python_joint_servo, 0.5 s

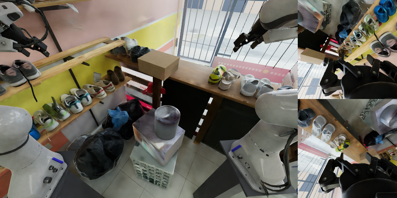R joints -2 -54 -3 -161 -4 133 -9, 381 -510 353, 44 -5 -90, -9 99 -10, 88. L joints 0 -58 4 -161 1 131 6, 372 492 374, 48 -1 -88, 8 100 3, 88. Camera -235 0 624, 73 -3 -69, -6 -100 -2
right.servo_j([-0.036, -0.937, -0.046, -2.803, -0.076, 2.321, -0.165])
right.gripper.move(0.088)
left.servo_j([0.000, -1.019, 0.067, -2.810, 0.026, 2.295, 0.101])
left.gripper.move(0.088)

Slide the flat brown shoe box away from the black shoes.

right.servo_j([-0.009, -0.604, 0.007, -2.652, -0.153, 2.460, -0.221])
right.gripper.move(0.035)
left.servo_j([-0.101, -0.838, 0.005, -2.794, -0.035, 2.458, 0.053])
left.gripper.move(0.061)
